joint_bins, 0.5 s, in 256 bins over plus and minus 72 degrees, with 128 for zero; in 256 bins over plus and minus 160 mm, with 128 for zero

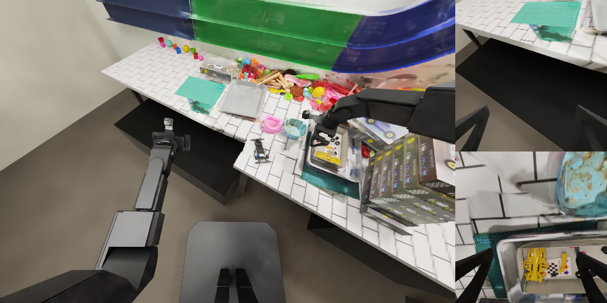R joints -69 43 104 -54 -63 39 43, 603 -355 125, 3 5 -100, 87 -49 0, 99. L joints 5 -9 -1 85 0 1 -33, 602 270 120, 84 9 -54, 1 -99 -15, 99. Torso joints 20. Base. Camera 222 28 645, 50 1 -87, 1 -100 0

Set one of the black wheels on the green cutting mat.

128 128 128 128 128 128 128 253 128 128 128 128 128 128 128 252 128 141 113 128
